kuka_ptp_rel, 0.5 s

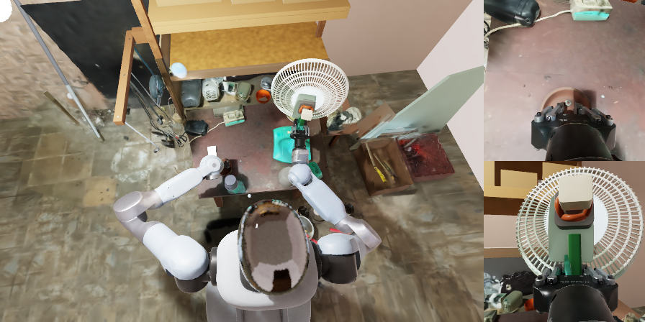R joints -44 54 -5 102 34 1 44, 655 -250 260, 98 -14 10, -14 -99 0, 34. L joints 2 -43 50 -100 -123 24 -56, 531 138 18, 41 -14 -90, 0 -99 15, 22. Camera -34 52 1243, 43 -1 -90, -5 -100 -2

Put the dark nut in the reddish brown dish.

R: PTP_REL {A1 1.16, A2 -0.62, A3 0.97, A4 2.88, A5 1.66, A6 -3.90, A7 0.83}
R: GRIP(0.0)
L: PTP_REL {A1 -1.35, A2 1.25, A3 -0.91, A4 -2.41, A5 -2.32, A6 0.65, A7 -2.04}
L: GRIP(23.0)
